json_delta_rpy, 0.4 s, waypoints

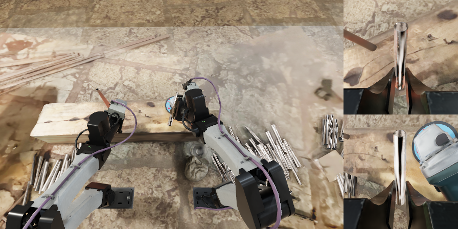R 347 -45 126, 67 46 -58, 19 -87 -46, 15. L 328 201 106, 88 -10 -47, -25 -93 -28, 15. Camera 11 -44 808, 42 1 -91, 0 -100 -1

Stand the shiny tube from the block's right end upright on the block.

{"right": {"position": {"x": 54.9, "y": 61.9, "z": 28.3}, "rotation": {"roll": -1.4, "pitch": -18.1, "yaw": 4.0}, "grip": 0.00}, "left": {"position": {"x": 32.3, "y": 13.5, "z": 24.3}, "rotation": {"roll": -8.1, "pitch": -10.6, "yaw": 6.3}, "grip": 0.00}}
